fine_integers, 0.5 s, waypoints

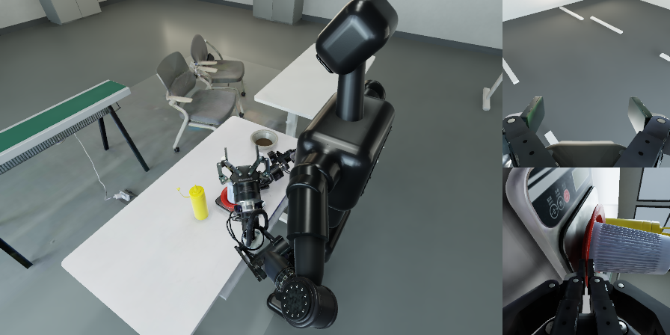R 328 -6 61, 45 82 -35, 17 31 94, 5. L 237 180 495, 59 -66 47, 75 66 -1, 87. Camera -117 664 1010, 39 -59 -71, -83 -55 0
32766,-588,6081,5843,22990,15924,542,23733,18035,49491,4506,10232,-7671,8716

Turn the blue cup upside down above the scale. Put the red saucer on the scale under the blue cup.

32434,-594,5789,5624,23213,15974,1830,23655,18100,49519,4525,10262,-7609,8708
